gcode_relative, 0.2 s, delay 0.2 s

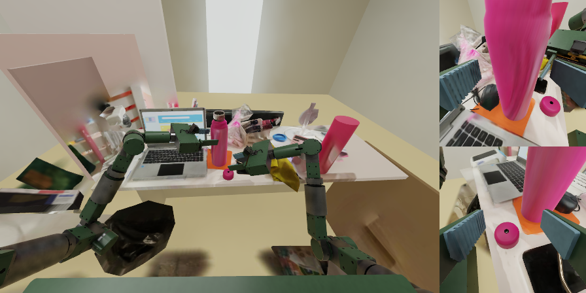R 590 -66 84, 29 81 -50, 94 -34 -1, 69. L 660 34 165, 41 -87 -26, -90 -43 0, 86. Base. Head 0 38. Camera 129 2 515, 80 -1 -60, -1 -100 1

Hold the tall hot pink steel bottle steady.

T1 G91 G1 X-2.2 Y2.8 Z-7.5 A0.0 B0.1 C0.1 S70.2
T2 G91 G1 X4.9 Y-9.8 Z-1.2 A-0.2 B-0.3 C0.3 S86.0
